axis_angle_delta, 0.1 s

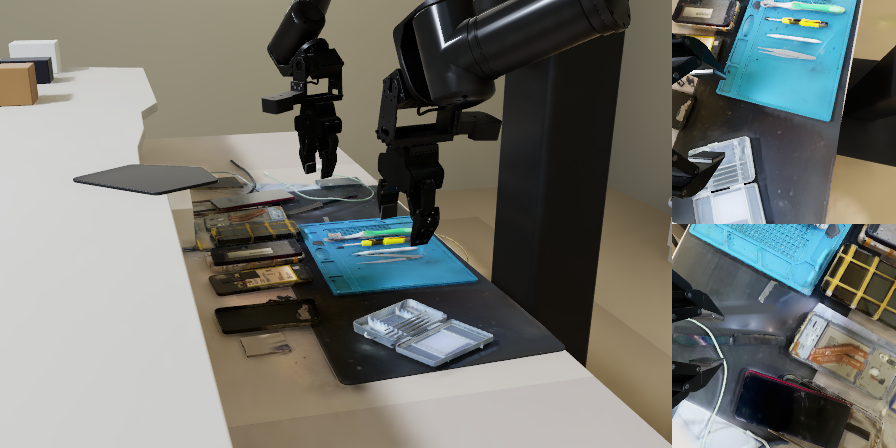R 226 -255 79, 0 0 -100, 44 -90 0, 41. L 234 241 116, 3 -17 -99, -17 97 -17, 79. Camera 612 1185 468, -27 -91 -32, -96 28 0

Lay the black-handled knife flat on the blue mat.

right position: 0.0 0.0 -0.8; rotation: 0.07 -0.71 0.70 0.1; gripper: 4.2
left position: 0.0 0.0 0.0; rotation: 0.65 -0.46 0.60 0.1; gripper: 8.0
